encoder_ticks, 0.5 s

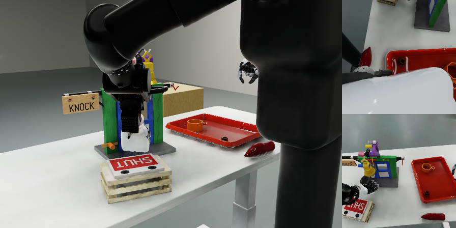R joints 17 -73 52 112 -73 13 -12, 350 -262 216, -1 65 -76, 100 1 0, 22, tips -29 106 192, -37 160 215, -42 112 160, -63 117 152, -84 123 145. L joints -48 28 -6 -73 -68 19 -6, 477 159 90, 93 -36 1, 1 1 -100, 20, tips 23 121 188, 24 179 198, 32 129 148, 54 134 141, 75 138 136. Camera -334 658 391, 74 -62 -25, -64 -77 0
2245,1214,2642,3319,1214,2199,1907,22,-29,106,192,-37,160,215,-42,112,160,-63,117,152,-84,123,145,1502,2366,1983,1218,1276,2268,1975,20,23,121,188,24,179,198,32,129,148,54,134,141,75,138,136

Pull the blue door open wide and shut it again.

2245,1214,2642,3319,1214,2199,1907,26,-29,107,192,-37,160,215,-42,112,160,-63,117,152,-84,123,145,1536,2386,1986,1128,1272,2275,1908,12,23,121,188,24,179,198,32,129,148,54,134,141,75,138,136
